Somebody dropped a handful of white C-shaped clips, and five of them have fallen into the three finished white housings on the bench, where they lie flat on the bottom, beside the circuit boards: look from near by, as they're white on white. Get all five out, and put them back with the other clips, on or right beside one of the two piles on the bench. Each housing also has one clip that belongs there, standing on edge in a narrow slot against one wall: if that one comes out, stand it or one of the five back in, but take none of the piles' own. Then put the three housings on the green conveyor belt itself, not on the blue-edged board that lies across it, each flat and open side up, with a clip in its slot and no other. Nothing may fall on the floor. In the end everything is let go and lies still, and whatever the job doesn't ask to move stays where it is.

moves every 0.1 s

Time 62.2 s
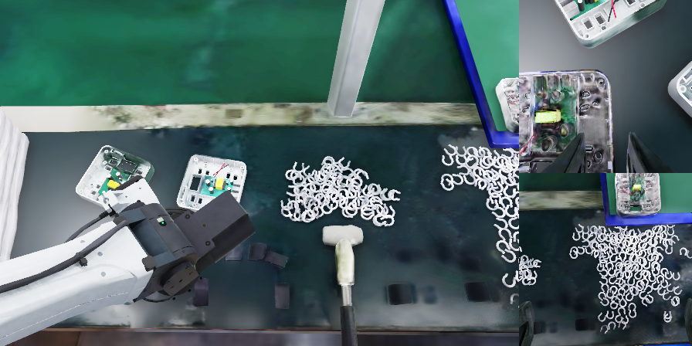C564 R592604314501588547600499498098 L459666302467584544580500560029

L498506504503498502500
L496505502502499503500
L494505500500499504500
L494506499500500505500
L494505499499500505500
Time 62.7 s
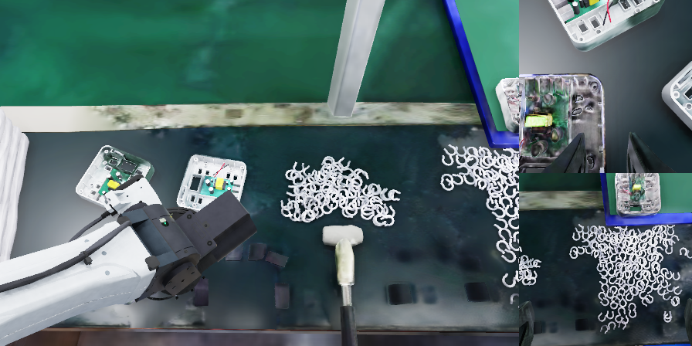C564 R592604314501588547600499498098 L459667303466583545579498561029

L495504499499500503500
L498501499
hold
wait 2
L500508500500500500494
L501517500500501500494
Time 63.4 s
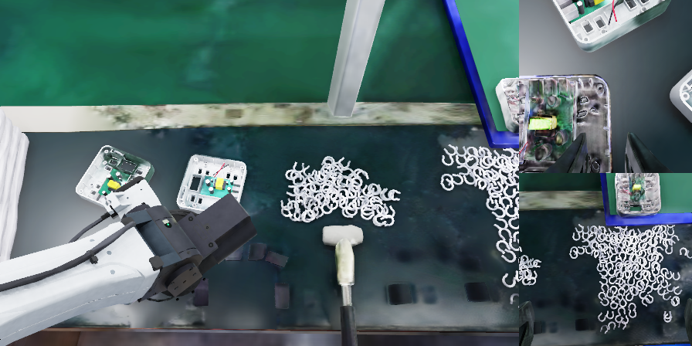C564 R592604314501588547600499498098 L458669303465582545579500561025

L502522500
L504522501
L506514503
L507508504
L506504503
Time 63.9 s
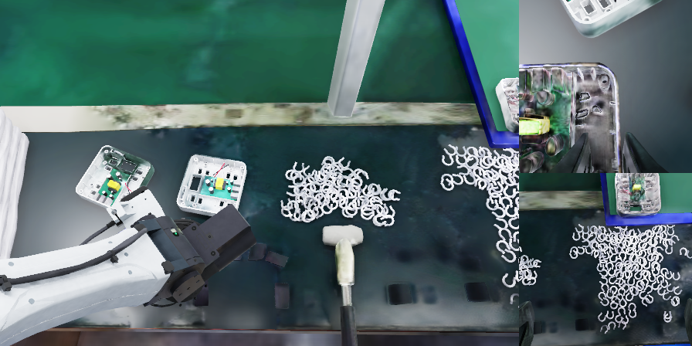C564 R592604314501588547600499498098 L457675302464582545579501561023

L505502502
L503502501
L502502501
L502502501
L501501500
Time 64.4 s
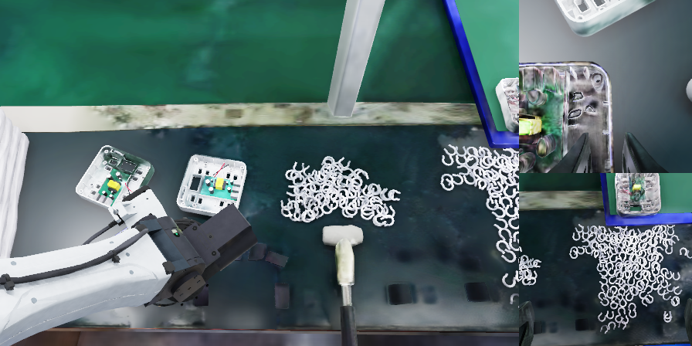C564 R592604314501588547600499498098 L458676303465582545579500561023

L501501500
hold
L501500500500500500477
L500500500500500501477
L500500500500500501492
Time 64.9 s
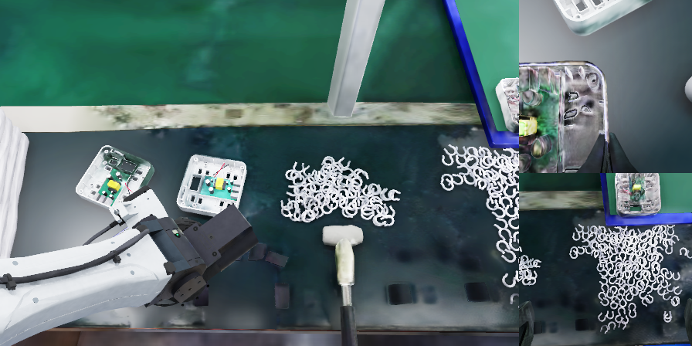C564 R592604314501588547600499498098 L458676303465582546579500561002

hold
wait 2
L500494500
L500488500
L500477500
L501466501
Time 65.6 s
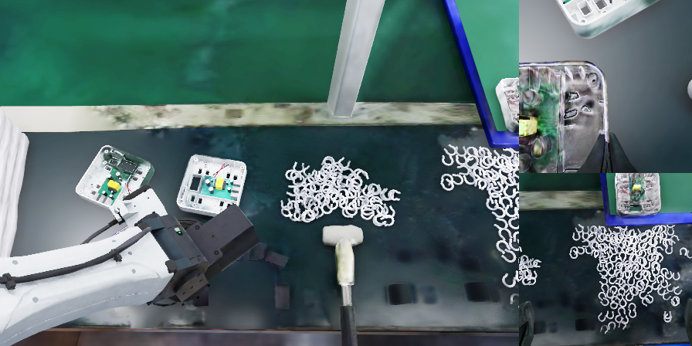C564 R592604314501588547600499498098 L458674302463582545580503560002

L502462501
L501461501
L499475499
L498487498
L498493498
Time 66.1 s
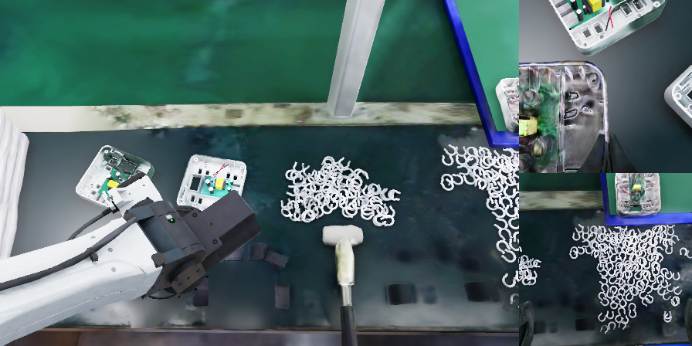C564 R592604314501588547600499498098 L458666303464582545580502560002

L499493499
L500493500
L500493500
L501494501
L501495501
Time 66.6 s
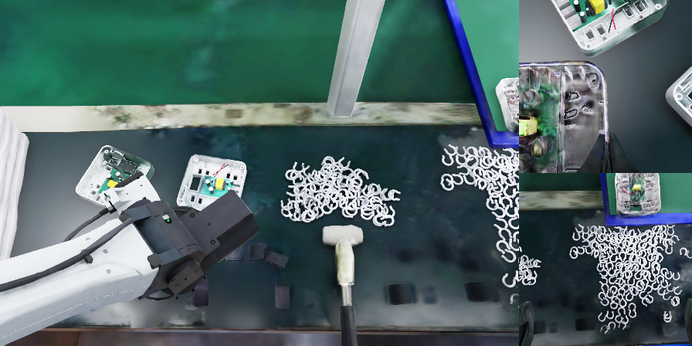C564 R592604314501588547600499498098 L458665303464582545580502561002

L501497501
L501498501
hold
hold
L502499501
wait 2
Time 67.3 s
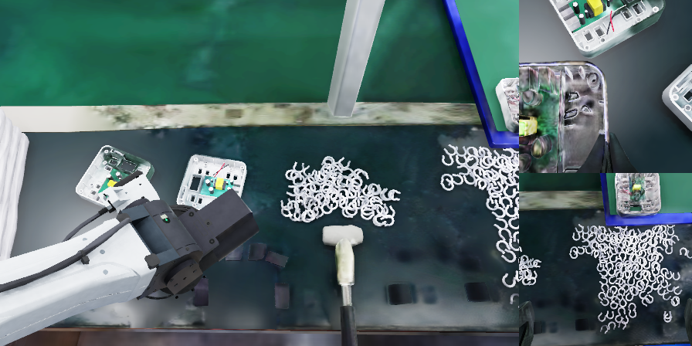C564 R592604314501588547600499498098 L458664303464582546579501561002

hold
hold
L498499508499501499499
L495497516499502499499
L490497536499506499499
L487498552498510498499
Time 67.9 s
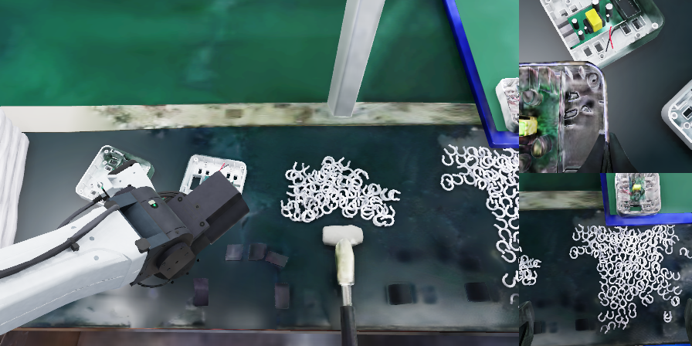C564 R592604314501588547600499498098 L455663308464582545579501561002

L486499569498517498499
L488501578498523498499
L491503585498528499499
L492505588499532499499
L493505589500534499499
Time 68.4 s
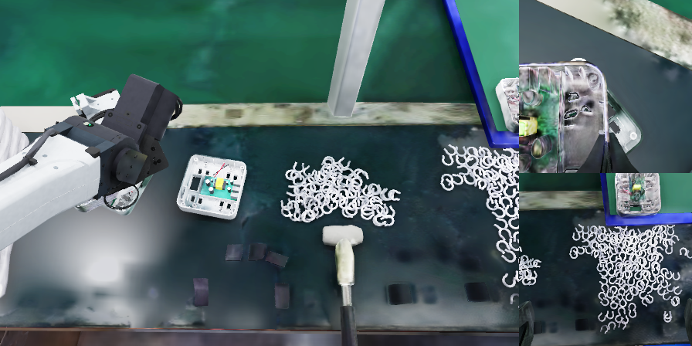C564 R592604314501588547600499498098 L444663336473585546589503546002

L493503590502535498499
L493502591504534498499
L493501591505533498499
L492501588505529498499
L492501585506526499499
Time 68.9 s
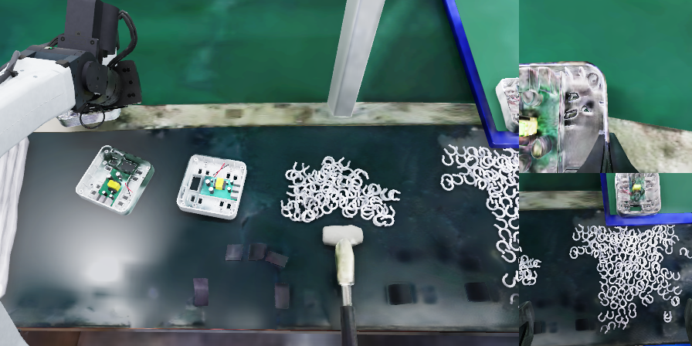C564 R592604314501588547600499498098 L436663369489585552598502518002

L493506572505521499499
L494513558503516499499
L497528537501512499499
L499540524500508499499
L501542513500506498499
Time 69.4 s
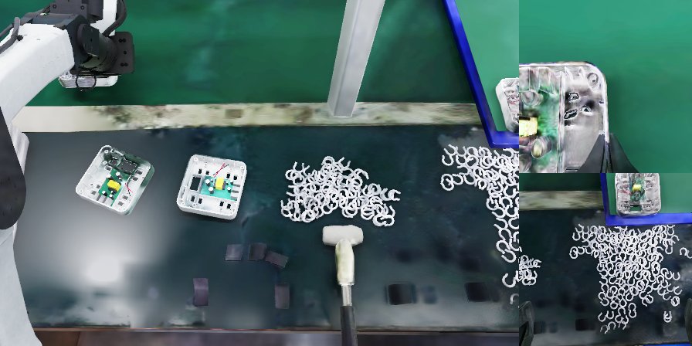C564 R592604314501588547600499498098 L433669385496585553600502505002

L502535513502504498499
L501521513505503498499
L501512512506503498499
L500510511505503498499
L500509509504503498499
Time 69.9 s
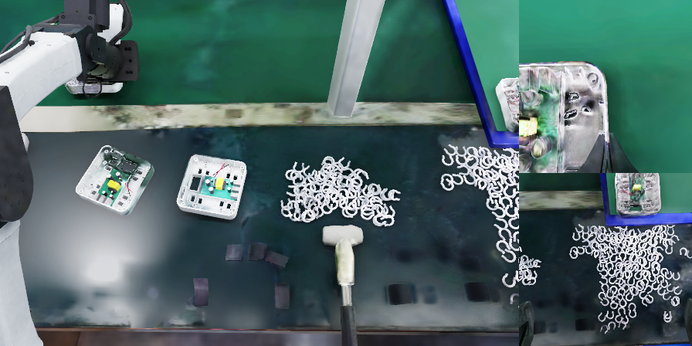C564 R592604314501588547600499498098 L433674387496585553600502504002

L500510509504503498499
L500510508504502498499
L500510507503502498499
L500508505
L500503504
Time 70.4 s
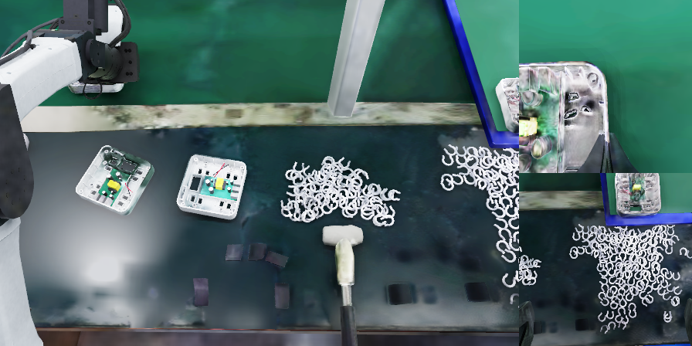C564 R592604314501588547600499498098 L433676389499583556600500502002

L501502502
L501501500
hold
hold
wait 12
L500501499499500500517
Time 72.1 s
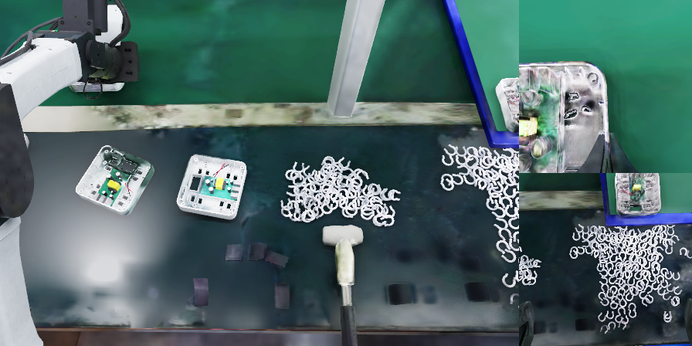C564 R592604314501588547600499498098 L433676389499583556600500501004

L500501499499500500517
L500500499500500500513
L500498502
L500497503
L500497503
L500488503
L500478503
L501462497501501500506
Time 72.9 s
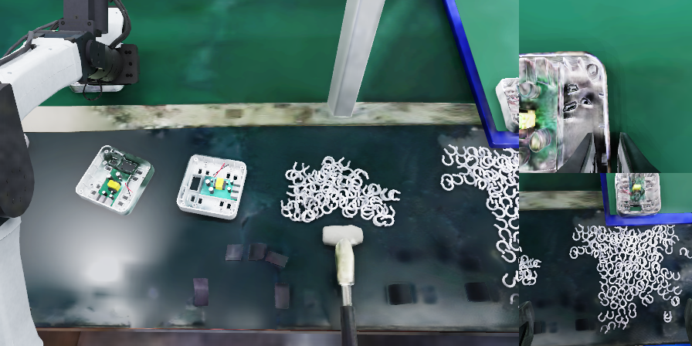C564 R592604314501588547600499498098 L433677388499584554600500501019

L502447493501502500507
L506446474502505500500
L509446458504508500500
L514457436504513500500
L518471426504517500500
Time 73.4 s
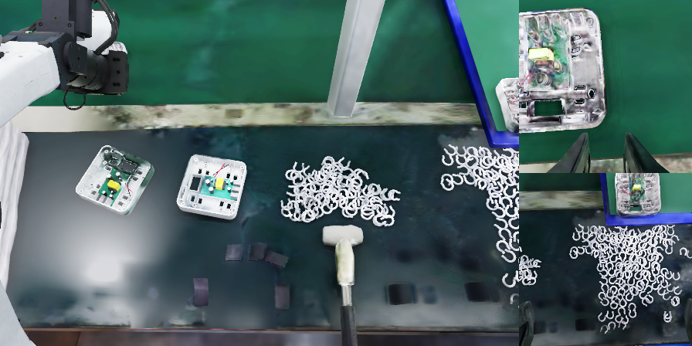C564 R592604314501588547600499498098 L434666371502586551600500495024

L523480423504521499500
L524482424506523499500
L524480428508522498500
L524479429509521498500
L522485441509518498500
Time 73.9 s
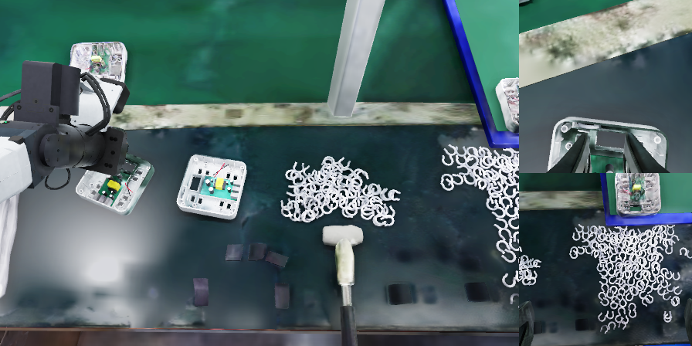C564 R592604314501588547600499498098 L441664337515586548596499472024

L519494449508515498500
L513509468506511499500
L510520481504507499500
L507513495505505499500
L506503503506503499500
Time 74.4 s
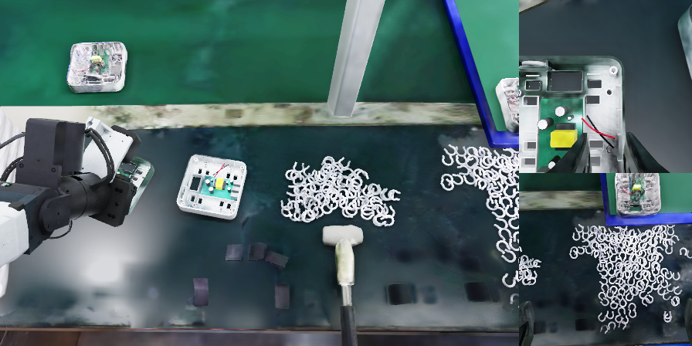C564 R592604314501588547600499498098 L444670323520585548593499462024

L505495506506503498500
L505494506505502499500
L504496503503502499500
L504497501503502499500
L503498500
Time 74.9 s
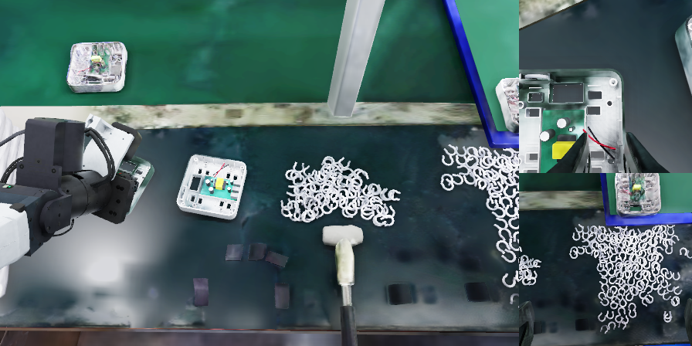C564 R592604314501588547600499498098 L445669325522583551592500461024

L502498499
L501497500
L501496501
L501496501
L500497500
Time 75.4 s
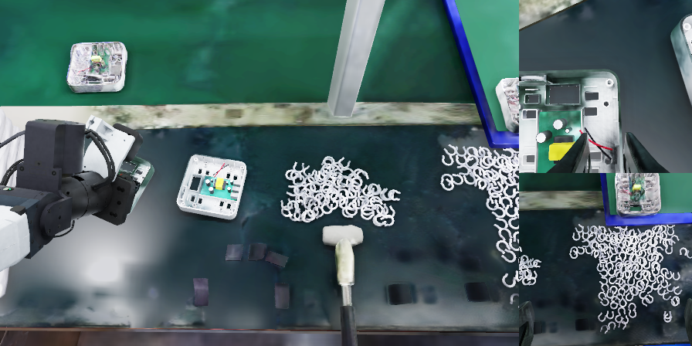C564 R592604314501588547600499498098 L445669325522583551592500460024

hold
hold
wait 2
L503501497499499500500
L507501495
L507500495
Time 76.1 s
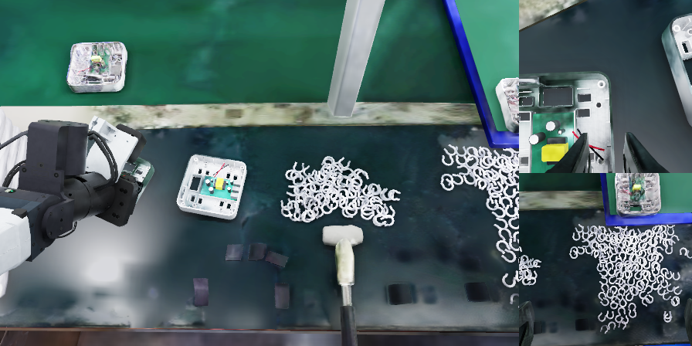C564 R592604314501588547600499498098 L447668324524582551591499458024

L502500497499497501500
L497500499499496501500
L496501500499496501500
L496501500499496501500
L497501500499497501500
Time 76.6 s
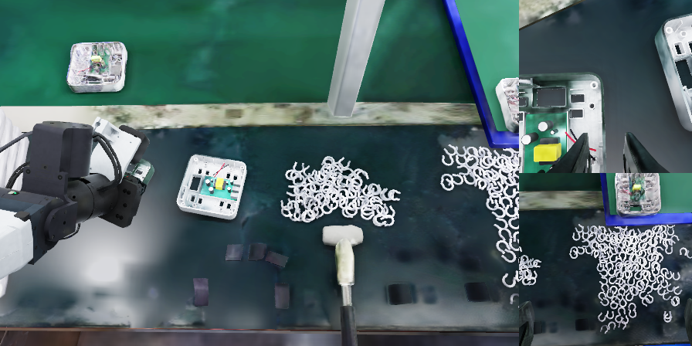C564 R592604314501588547600499498098 L448668324524582552591499459024

L497501499
L498501499
hold
hold
hold
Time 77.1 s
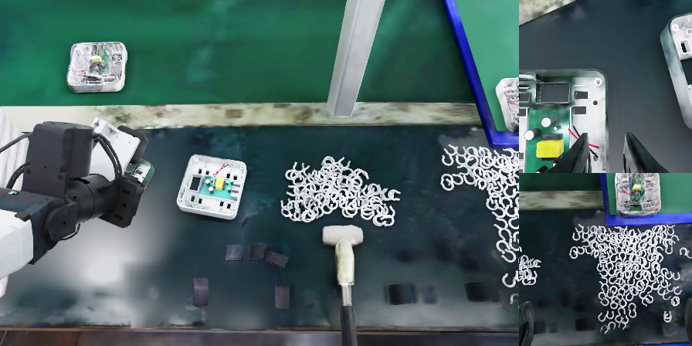C564 R592604314501588547600499498098 L447668324522583551592500461024

hold
L500506500
L499512501500499500500
L500518501
L500522502
L500518503
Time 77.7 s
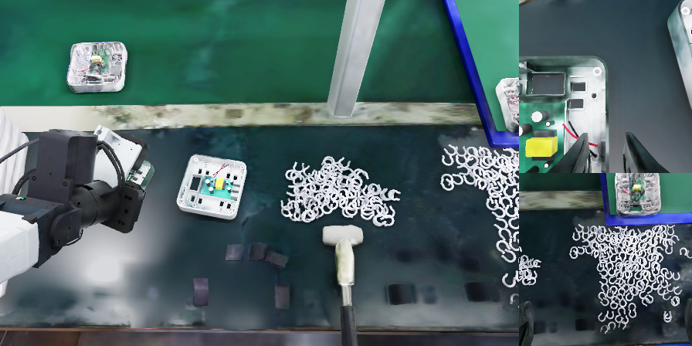C564 R592604314501588547600499498098 L447673323521584550592499462024

L501512504
L501505505
L501503505
L501504503
L501504502
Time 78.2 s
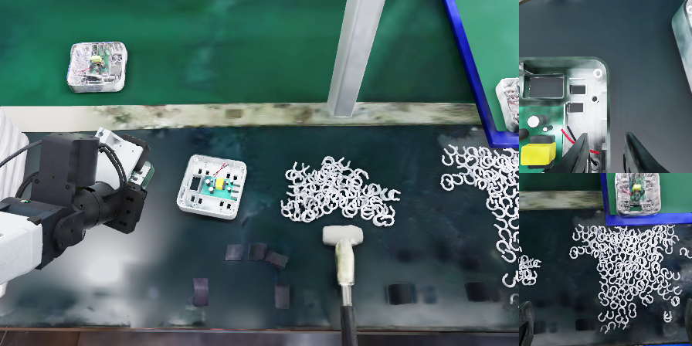C564 R592604314501588547600499498098 L447674323522583552592500462024

L500505501
L501505501
L500504501
L500503500
L500501500500500500476
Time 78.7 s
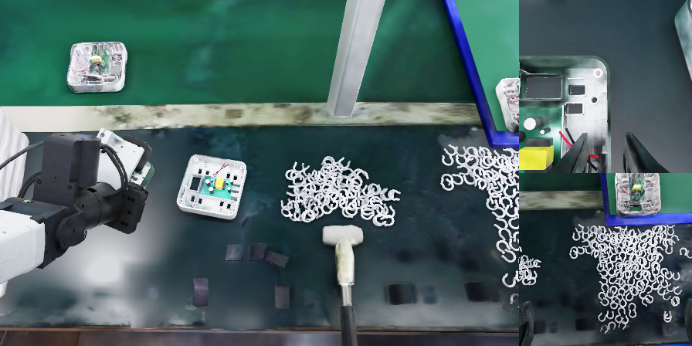C564 R592604314501588547600499498098 L447675324521583551592500462017

L500500500500500500476
L500500500500500500491
hold
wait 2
L500494500
L500488500
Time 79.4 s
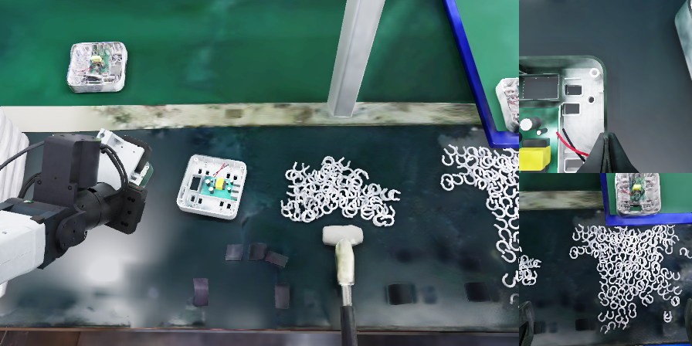C564 R592604314501588547600499498098 L447675324521583551592500462002

L500477500
L500466501
L501459504
L501459505
L501474501
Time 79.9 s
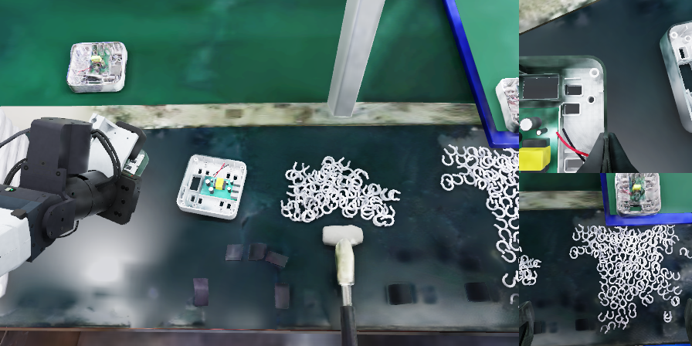C564 R592604314501588547600499498098 L447666324522583552592500462002

L500488498
L500494498
L500493500
L500492502
L501492502
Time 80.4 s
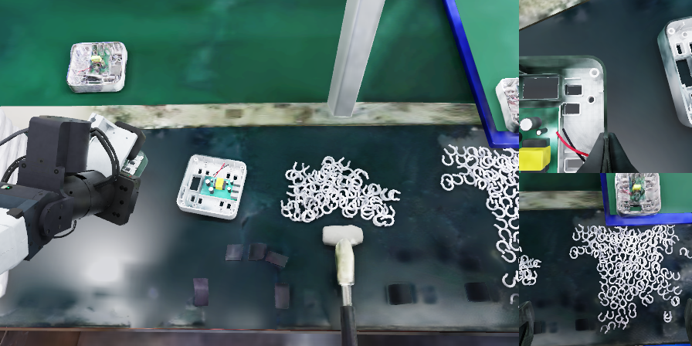C564 R592604314501588547600499498098 L447666323521584550592499462002

L501491502
L501491502
L500491503
L501491504
L501492504
L500495503
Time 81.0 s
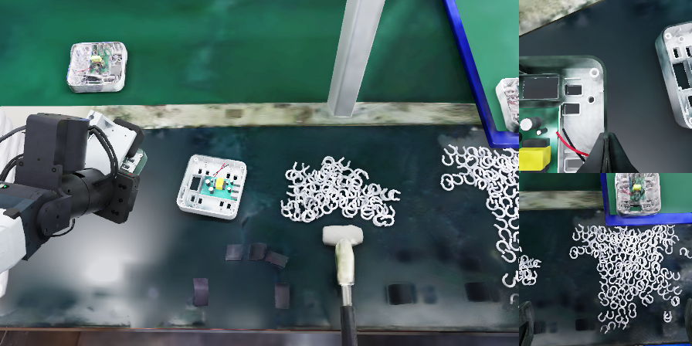C564 R592604314501588547600499498098 L447664324522583551592499462002

L500498501
hold
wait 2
L502498509
L505497517500499500499
L511498537500496500499
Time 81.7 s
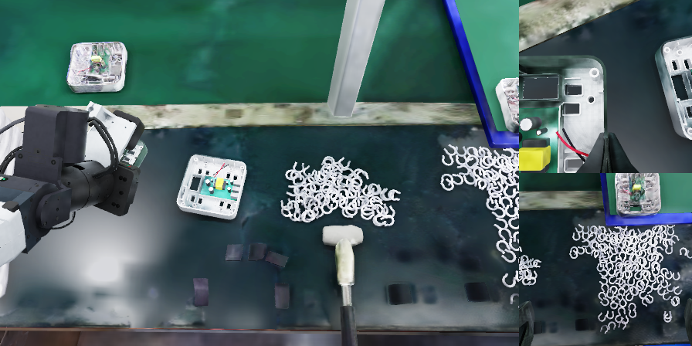C564 R592604314501588547600499498098 L448661327521582552593500462002

L515503551498493500499
L519507566498489500499
L520506574499486500499
L520505578500484500499
L519506578500482501499
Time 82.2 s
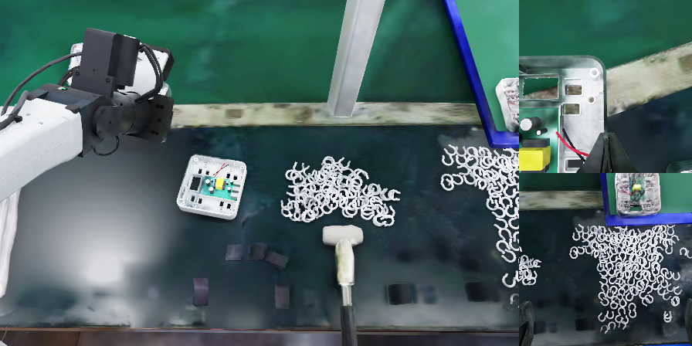C564 R592604314501588547600499498098 L456661353516583554596499472002

L516509573499482501499
L514513568497483501499
L510520555496486502499
L507526545495489502499
L502541525494493503499
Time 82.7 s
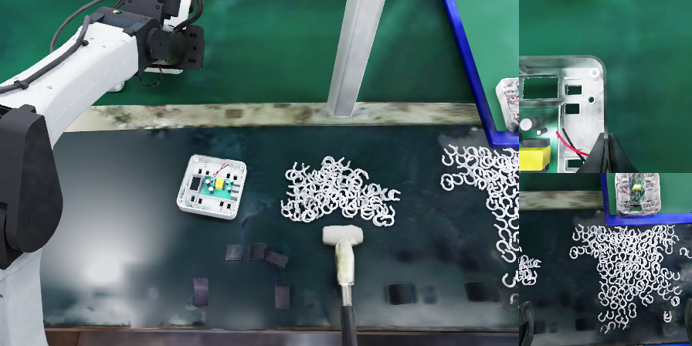C564 R592604314501588547600499498098 L465660385508580560599498489002

L499553512493495503499
L497554500493497503499
L497548499495498502499
L498532501
L498523501
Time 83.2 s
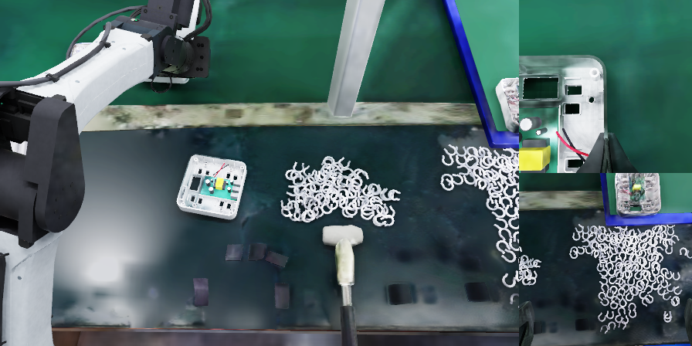C564 R592604314501588547600499498098 L465670387506582556600499492002

L498521499
L497522497498499502499
L497523496497499502499
L497522496497499502499
L498516497498500502499
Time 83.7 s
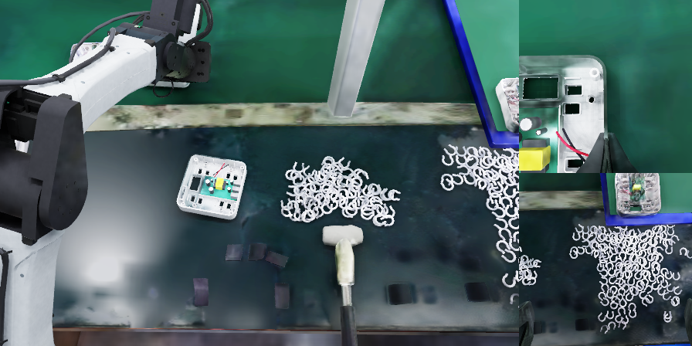C564 R592604314501588547600499498098 L465675387504583556600500493002

L499507498
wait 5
L500501498
hold
hold
hold
hold
L500501498
hold
L499501498499500500517
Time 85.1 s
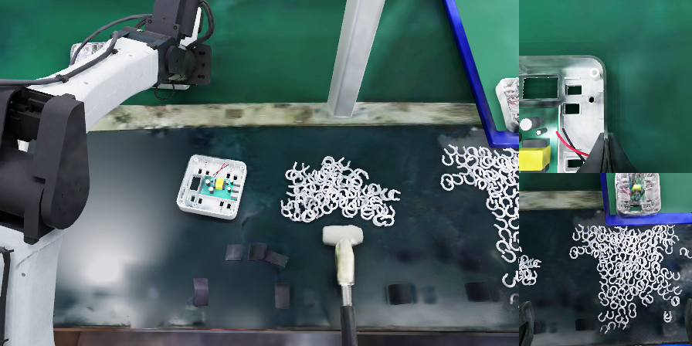C564 R592604314501588547600499498098 L465676387504583556600500493003

L500501498499500500517
L500500499499500500513
L501495502
L501495503
L501495503
L501485503
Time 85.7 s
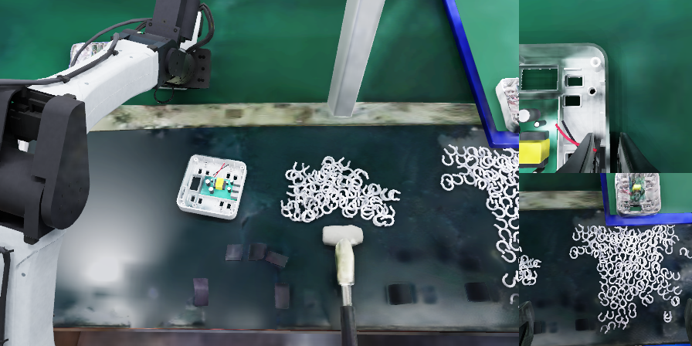C564 R592604314501588547600499498098 L464677386503584555600501493018

L501475503
L503462498499507501507
L504451492496514503507
L509454475493527504500
L512458462491536505500
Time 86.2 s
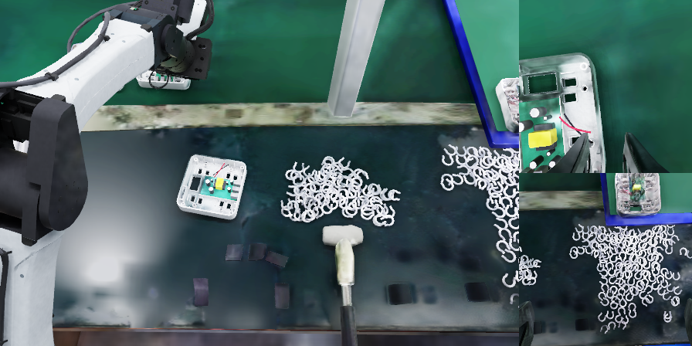C564 R592604314501588547600499498098 L466668383507587548597504478024

L513469451490544504500
L514482447489549504500
L515493445489552502500
L515498445490554500500
L515497445492555496500
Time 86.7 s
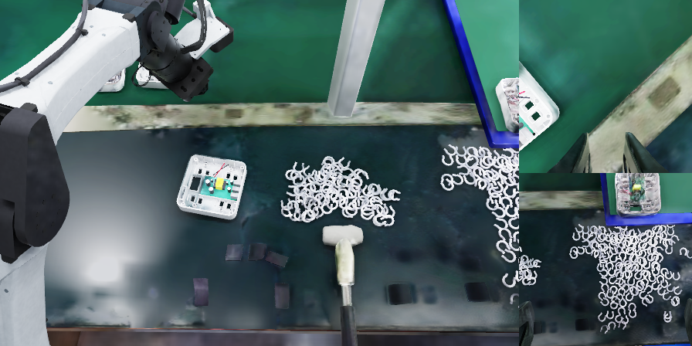C564 R592604314501588547600499498098 L471663368523593529573503432024

L515492446495555492500
L515487445498555488500
L515485444501555485500
L516489443503551482500
L517494444504548480500
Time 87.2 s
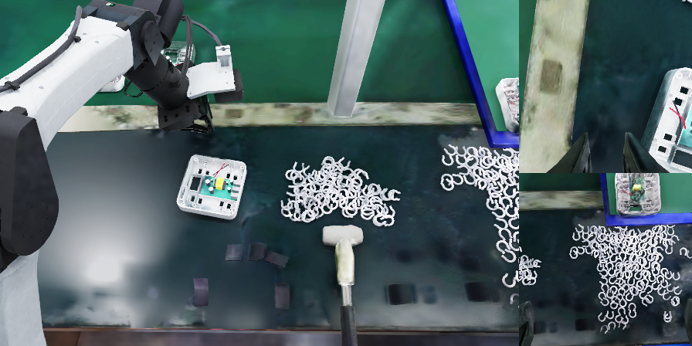C564 R592604314501588547600499498098 L476665347543590500510494401024

L514506456503537482500
L512514470503527484500
L509509483503516487500
L507502492502509490500
L506496497502504492500
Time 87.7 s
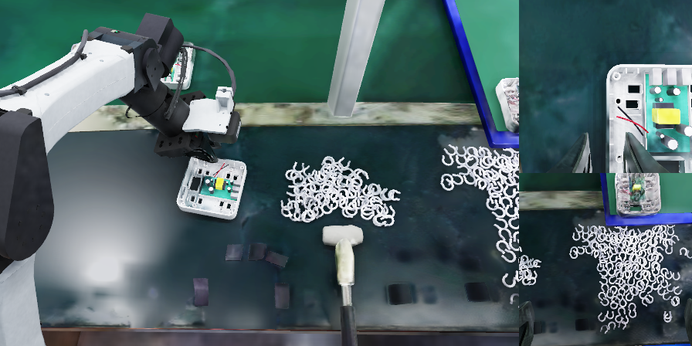C564 R592604314501588547600499498098 L478670338551585489483497402024

L505495498500502494500
L504495496499501495500
L503495495498500495500
L502496496498500496500
L501497497498500497500
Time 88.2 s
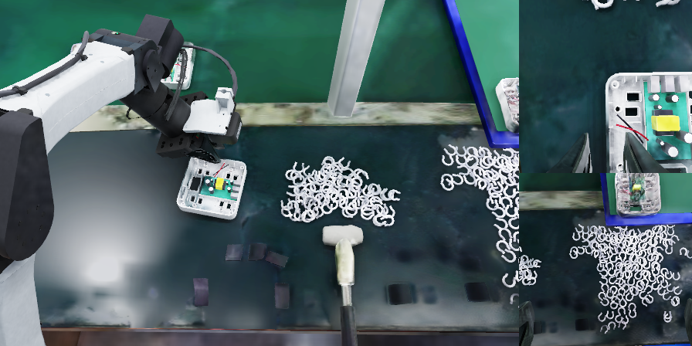C564 R592604314501588547600499498098 L480669338554583488480499402024

L500496499
L498497499
L498498499
L499499499
hold
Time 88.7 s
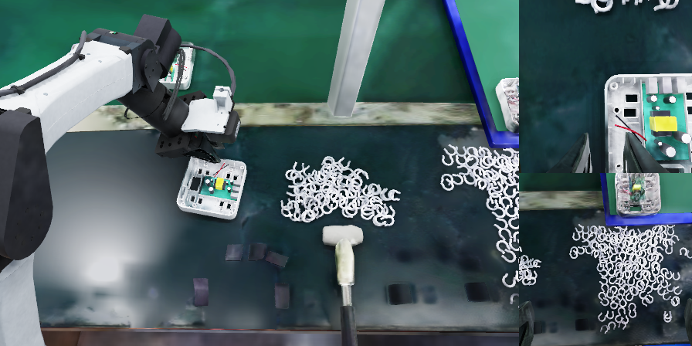C564 R592604314501588547600499498098 L480669338556582487480498402024

hold
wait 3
L499504501
L499510501
L499516501
L499521501
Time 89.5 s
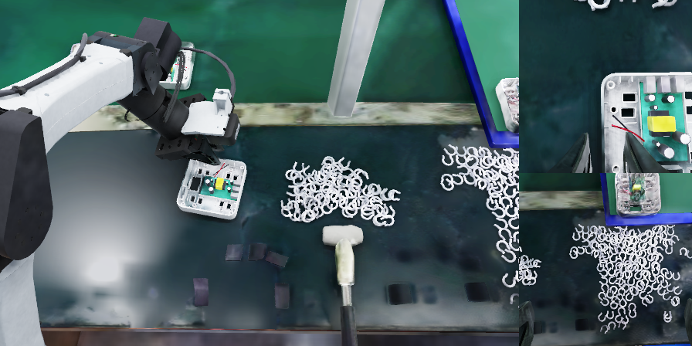C564 R592604314501588547600499498098 L479670337555582487480498402024

L499520502
L499518503
L500515503
L499514502
L499514501
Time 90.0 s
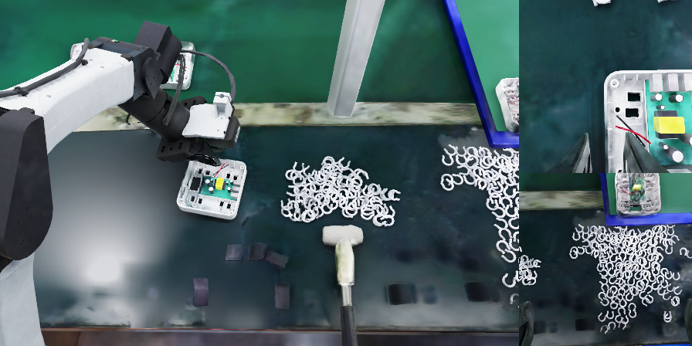C564 R592604314501588547600499498098 L480672338556582489480500402024

L499514500
L499514500
L498513499
L498511499
L499507499
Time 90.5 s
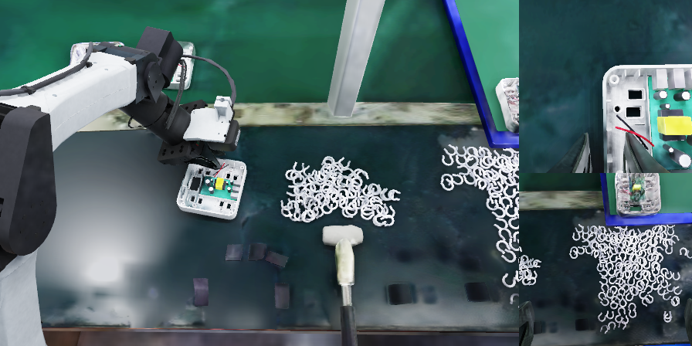C564 R592604314501588547600499498098 L479675338556582488480498402024

L499502500500500500476
L500500501501500500476
L500500500500500500491
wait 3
L500493500
L500488500
L500476500
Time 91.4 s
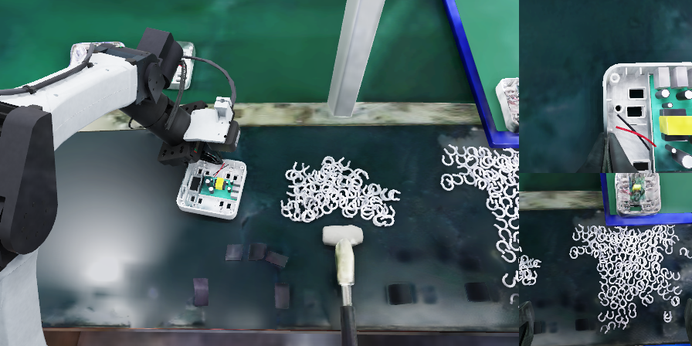C564 R592604314501588547600499498098 L479675338556582488480499402002

L500465500
L500458502
L501455503
L500463501
L500472501503500500499
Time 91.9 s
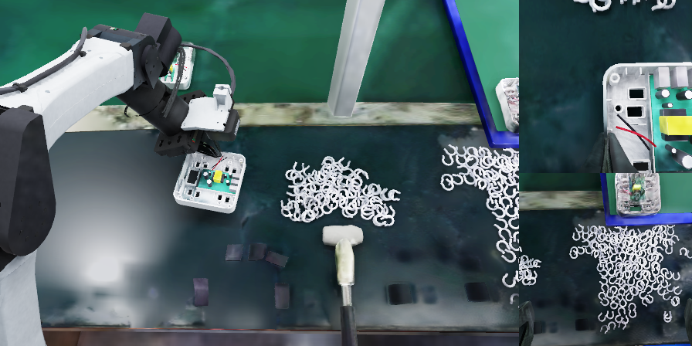C564 R592604314501588547600499498098 L479668338555582485480496402002

L500478500503500500499
L500480501504500499499
L501480502504500499499
L501480502504500499499
L501480502504500499499
L501480502504500499499
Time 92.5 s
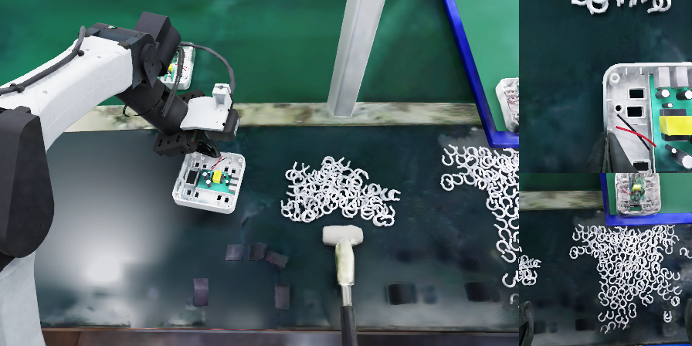C564 R592604314501588547600499498098 L479667337555582485480496402002

L501482502504500499499
L501487502
L501494502
hold
L500502501
